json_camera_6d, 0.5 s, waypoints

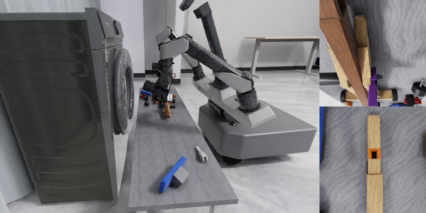R 40 -170 1503, 1 92 39, 61 -31 73, 39. L 14 -34 1082, 2 27 96, -100 -1 2, 27. Camera 770, -1 -93 -37
{"right": {"position": [0.040, -0.170, 1.503], "rotation": [-0.791, -0.234, 0.566, 0.612, -0.315, 0.725], "gripper": 0.039}, "left": {"position": [0.014, -0.034, 1.082], "rotation": [-0.015, 0.964, -0.266, -1.000, -0.010, 0.018], "gripper": 0.027}}

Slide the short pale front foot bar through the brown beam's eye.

{"right": {"position": [0.046, -0.123, 1.520], "rotation": [-0.791, -0.210, 0.575, 0.611, -0.318, 0.725], "gripper": 0.038}, "left": {"position": [0.014, -0.034, 1.082], "rotation": [-0.014, 0.964, -0.266, -1.000, -0.010, 0.018], "gripper": 0.028}}
